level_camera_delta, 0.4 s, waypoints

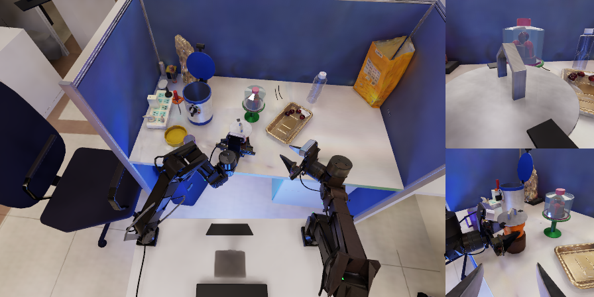R 227 730 430, -69 15 71, 72 2 69, 55. L 65 833 576, 30 2 95, 95 0 -30, 67. Camera 916, -1 85 52, 100 1 0

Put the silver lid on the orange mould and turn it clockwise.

R498495500504499499501 L498508501500498500521
